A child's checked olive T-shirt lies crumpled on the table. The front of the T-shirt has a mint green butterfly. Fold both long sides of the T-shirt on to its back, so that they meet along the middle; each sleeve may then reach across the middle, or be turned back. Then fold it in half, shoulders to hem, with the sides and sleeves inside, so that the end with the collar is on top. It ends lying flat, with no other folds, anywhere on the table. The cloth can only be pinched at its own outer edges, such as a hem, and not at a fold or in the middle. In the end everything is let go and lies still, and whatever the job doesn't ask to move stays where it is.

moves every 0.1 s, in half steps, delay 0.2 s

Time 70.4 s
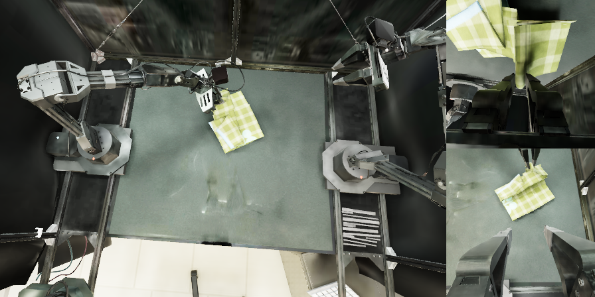C574 R573646343426568504506501600035 L500704357570571507483507598011

L505376510506504462490
L505376510504504462490
L507376512504506464490
L509372515504506464490
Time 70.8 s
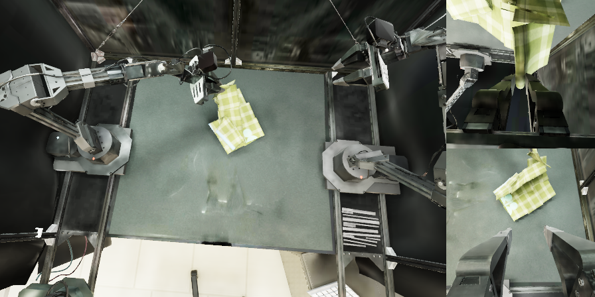C574 R573646343426568504506501600035 L501684358584554507489504599011

L513366519504508464490
L515364523502508466490
L518364527502510470490
L518366529502512474490
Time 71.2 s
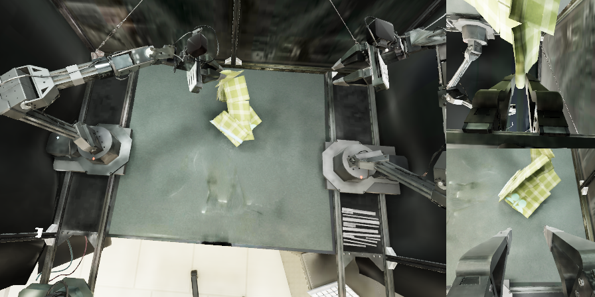C574 R573646343426568504506501600035 L503666360593537504495503600011

L520376533503512478490
L522384539503512484490
L523392543501510488490
L521398547504508492490
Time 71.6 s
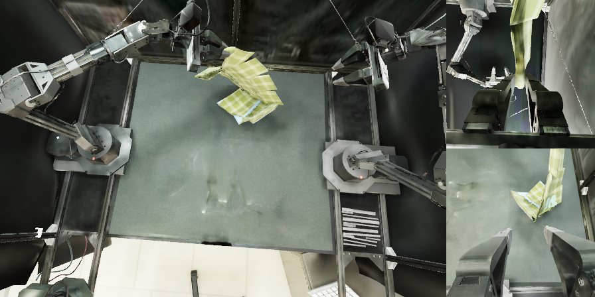C574 R573646343426568504506501600035 L506646366597525498502501600011

L517410549506504496490
L515416549506502498490
L511424545506498498490
L507428544508496498490
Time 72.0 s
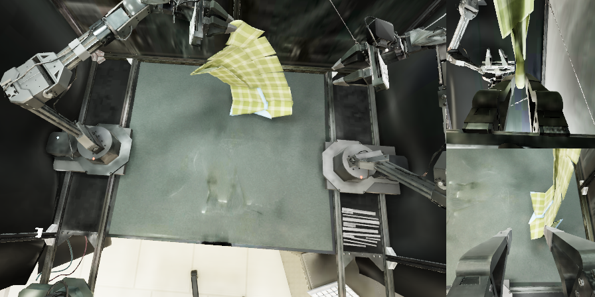C574 R573646343426568504506501600035 L509631374597524495505499600011

L504432534508496498490
L502434526508498498490
L501438512506498498490
L498440504
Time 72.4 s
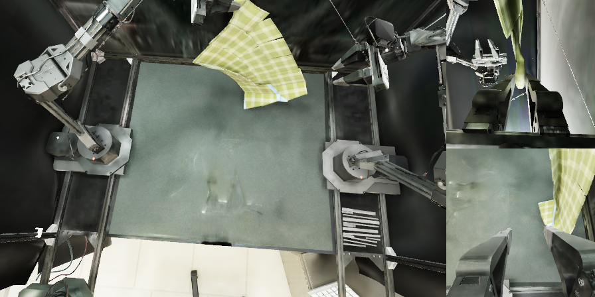C574 R573646343426568504506501600035 L511622380597524498503495600011

L498440496
L500440492502500494490
L499442488504500494490
L499444488
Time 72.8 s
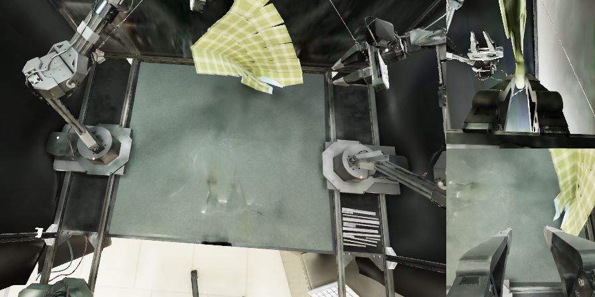C574 R573646343426568504506501600035 L510614381597524500502494600011

L501450484
L501456486
L501466488
L501472488502500496490
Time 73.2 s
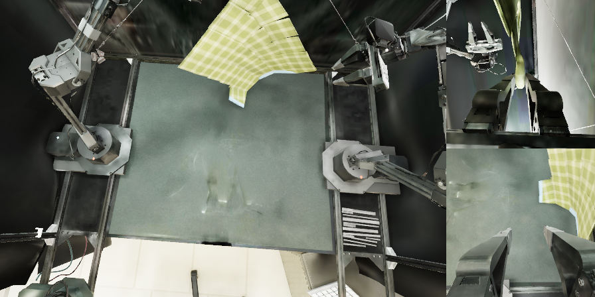C574 R573646343426568504506501600035 L510607381597523500501493600011

L501480488
L499482490
L497480490
L498480492
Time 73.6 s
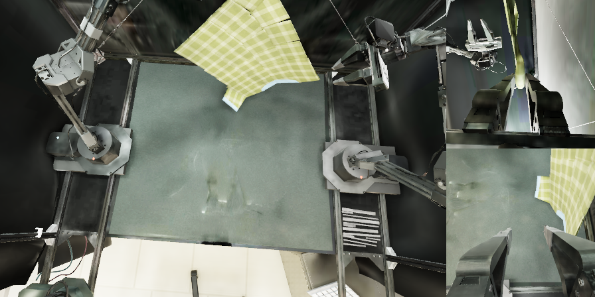C574 R573646343426568504506501600035 L511606380597523501501492600011

L498480492
L498482492
L500486492
L500488492
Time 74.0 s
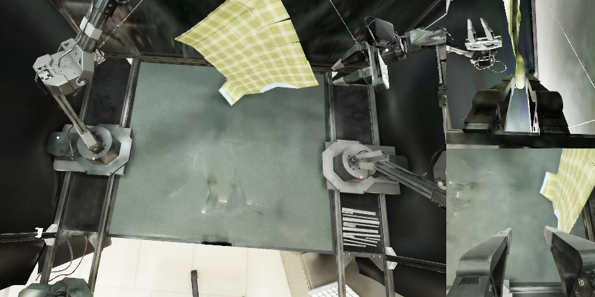C574 R573646343426568504506501600035 L510605380597523501501492600011

L500492494
L498496498
hold
hold
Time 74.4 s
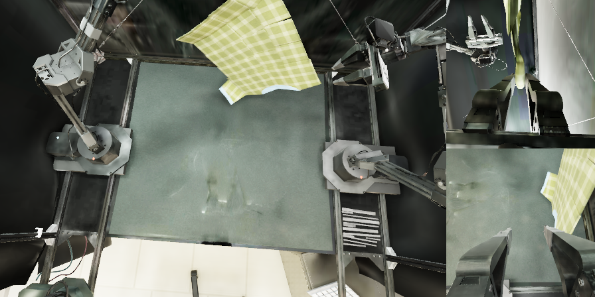C574 R573646343426568504506501600035 L511604379598522501501492600011

hold
hold
hold
hold
